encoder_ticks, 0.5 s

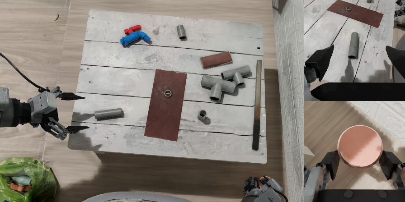R joints -90 70 16 98 55 -4 50, 249 -353 79, 43 -40 -81, -68 -73 0, 56. L joints 133 22 -48 -100 -66 -27 28, 361 202 340, 24 -80 -55, -94 -34 8, 84. Camera 129 -3 1239, 30 3 -95, 11 -99 0
1022,2845,2233,3159,2674,2000,2615,56,3558,2295,1498,914,1293,1736,2366,84

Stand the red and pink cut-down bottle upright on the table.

976,2823,2252,3226,2705,1999,2605,15,3585,2245,1472,849,1194,1753,2420,85
